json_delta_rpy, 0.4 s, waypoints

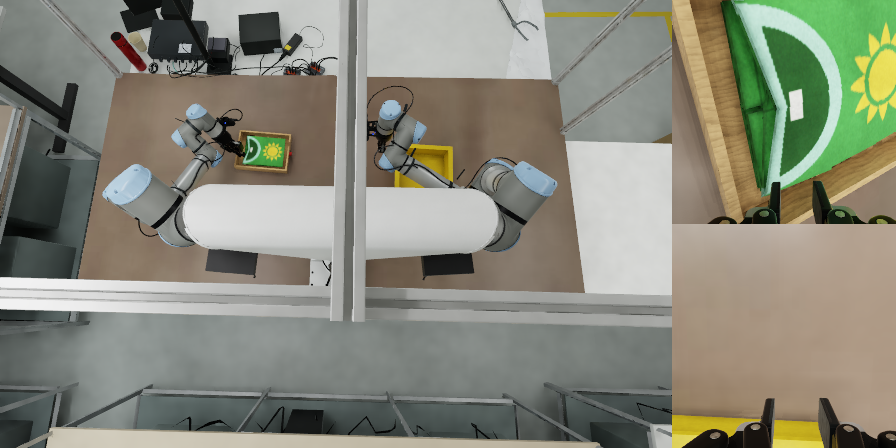R 500 -190 194, 0 0 -100, 100 -1 0, 33. L 503 495 72, -25 -44 -86, -19 -85 49, 25. Camera -196 13 1655, 21 0 -98, 1 -100 0

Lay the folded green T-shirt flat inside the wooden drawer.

{"right": {"position": {"x": 0.6, "y": -0.1, "z": -0.4}, "rotation": {"roll": 0.0, "pitch": 0.4, "yaw": -0.3}}, "left": {"position": {"x": 7.1, "y": 12.1, "z": 26.2}, "rotation": {"roll": -0.2, "pitch": -0.2, "yaw": -0.1}, "grip": 0.30}}
